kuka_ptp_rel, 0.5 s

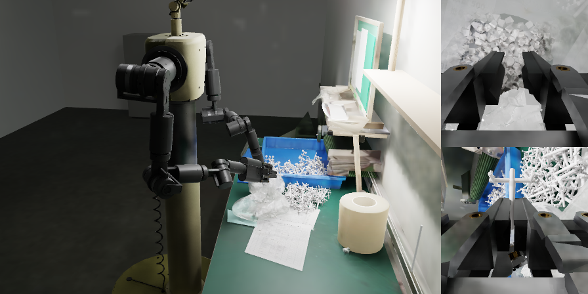R joints -95 87 51 -85 39 16 31, 449 71 147, 59 70 -39, -3 -46 -89, 3. L joints -96 -95 159 -88 13 93 -83, 424 164 30, 29 8 -96, 25 -97 0, 18. Torso joints 320. Base. Camera 472 -1573 869, -14 93 -34, 99 15 0

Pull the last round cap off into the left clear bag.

R: PTP_REL {A1 -6.36, A2 25.95, A3 26.95, A4 3.15, A5 -7.93, A6 18.70, A7 23.04}
R: GRIP(0.0)
L: PTP_REL {A1 3.86, A2 -3.85, A3 -3.88, A4 -5.01, A5 4.77, A6 6.21, A7 5.15}
L: GRIP(21.8)
